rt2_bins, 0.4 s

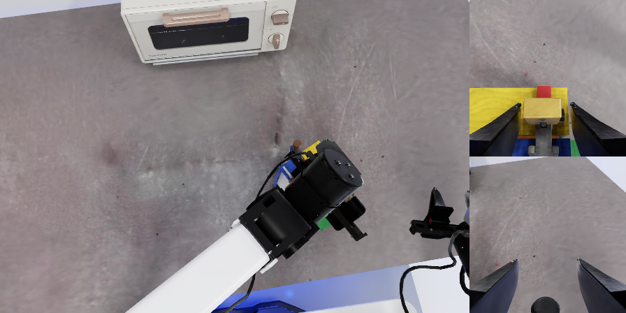R 242 -365 191, 85 -22 -49, -25 -97 -1, 52. L 293 -193 167, 32 -62 -71, -89 -46 0, 44. Camera 153 10 764, 34 -4 -94, -14 -99 0

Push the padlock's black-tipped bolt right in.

0 128 128 128 128 128 128 105 123 138 150 127 127 130 127
